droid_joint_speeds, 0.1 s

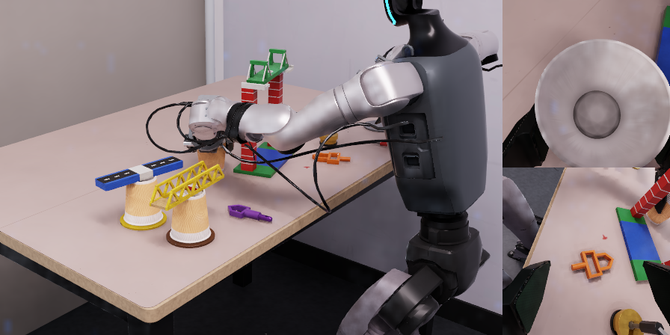R joints -11 -85 23 3 43 -42 63, 202 -168 110, 9 85 -52, 92 12 37, 81. L joints -66 36 -29 46 -15 25 -54, 418 88 44, 44 -64 -64, -83 -56 -1, 64. Camera -489 1169 564, 55 -75 -37, -80 -60 1

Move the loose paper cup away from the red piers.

[0.00, 0.00, 0.00, 0.00, 0.00, 0.00, 0.00, 0.01, -0.13, 0.13, 0.02, -0.19, -0.03, 0.31, -0.09, 0.25]
